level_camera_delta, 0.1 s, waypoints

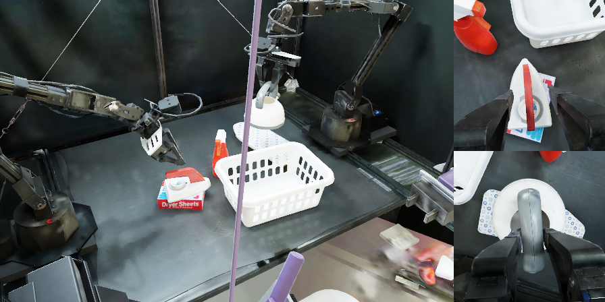R 120 457 1022, -19 96 -21, -82 -3 57, 19. L -122 553 800, 66 73 18, 28 -1 -96, 37. Camera 699, 0 55 83, 100 0 0

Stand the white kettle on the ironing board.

R522544499501497495481 L499500501500500500501
